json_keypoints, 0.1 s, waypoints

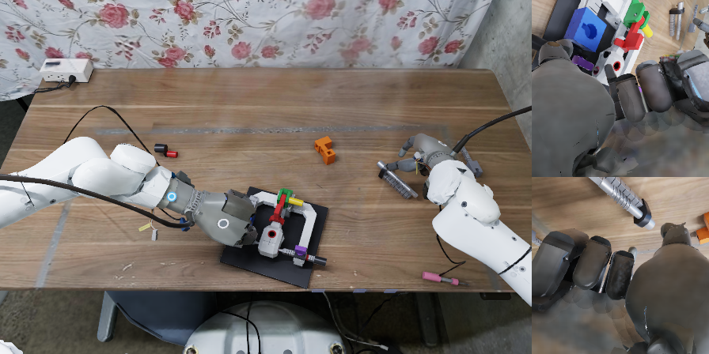R 572 -324 101, 23 26 -94, -69 72 4, 43, tips -55 -127 240, -53 -180 241, -18 -133 140, 0 -134 138, 15 -145 126. L 408 58 115, 58 -23 -78, -30 -95 6, 50, tips -67 134 221, -68 195 222, -27 150 121, -12 153 121, 8 162 108. Camera 32 1 866, 55 -1 -84, -1 -100 0
{"right": {"points": [545.1, -355.3, 213.3, 593.9, -346.5, 99.6, 550.6, -301.2, 101.8], "thumb": [-54.7, -127.3, 240.0], "index": [-53.1, -179.9, 240.7], "middle": [-18.1, -133.4, 139.5], "ring": [0.3, -133.8, 137.7], "little": [15.0, -144.6, 125.8]}, "left": {"points": [337.4, 85.5, 208.5, 397.2, 25.0, 117.0, 417.9, 91.6, 113.1], "thumb": [-67.2, 134.0, 221.3], "index": [-67.9, 195.1, 221.5], "middle": [-27.4, 149.7, 120.9], "ring": [-11.7, 152.8, 120.8], "little": [7.7, 162.3, 108.2]}}

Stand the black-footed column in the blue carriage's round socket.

{"right": {"points": [548.7, -350.9, 204.2, 599.7, -349.6, 90.8, 557.0, -299.6, 91.2], "thumb": [-54.5, -127.7, 239.9], "index": [-52.9, -179.5, 240.6], "little": [14.9, -144.7, 125.8]}, "left": {"points": [337.6, 85.1, 208.8, 397.0, 23.5, 117.3, 418.4, 92.6, 113.3], "thumb": [-67.1, 134.2, 221.2], "index": [-67.3, 193.7, 221.4], "middle": [-27.4, 149.8, 120.8], "ring": [-11.7, 152.7, 120.9]}}
